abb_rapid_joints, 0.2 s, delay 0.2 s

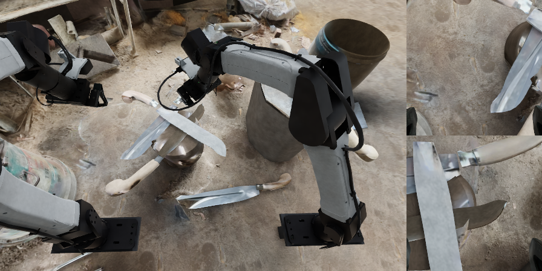R joints 39 134 115 -47 1 -5, 432 44 309, 32 24 -92, 68 -73 4, 96. L joints 16 95 71 -49 11 22, 358 368 359, 33 -11 -94, -15 -99 6, 97. Camera -23 45 820, 49 -4 -87, -3 -100 3
T_ROB_R: MoveAbsJ [38.7,134.3,114.7,-46.8,0.6,-4.6], vmax, fine, tool0;
T_ROB_R: g_MoveTo 96.0;
T_ROB_L: MoveAbsJ [15.8,95.1,71.4,-49.0,11.0,22.3], vmax, fine, tool0;
T_ROB_L: g_MoveTo 96.9;

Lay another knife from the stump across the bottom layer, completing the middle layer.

T_ROB_R: MoveAbsJ [32.5,122.3,101.5,-45.9,1.9,1.0], vmax, fine, tool0;
T_ROB_R: g_MoveTo 97.1;
T_ROB_L: g_MoveTo 98.2;
